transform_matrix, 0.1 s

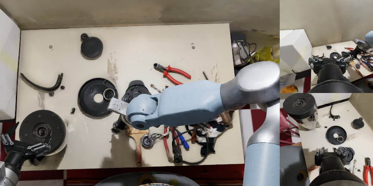R 365 96 75, 14 32 -94, 93 -36 1, 47. L 307 331 291, 80 -21 -57, -27 -96 -1, 104. Camera 107 19 1343, 27 -1 -96, -4 -100 0
right matrix: 0.338 0.931 0.135 0.365 0.876 -0.364 0.318 0.096 0.345 0.011 -0.938 0.075; gripper: 0.047
left matrix: 0.544 -0.266 0.796 0.307 -0.159 -0.964 -0.213 0.331 0.824 -0.011 -0.567 0.291; gripper: 0.104

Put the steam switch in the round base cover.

right matrix: 0.370 0.919 0.137 0.344 0.864 -0.395 0.313 0.090 0.342 0.003 -0.940 0.071
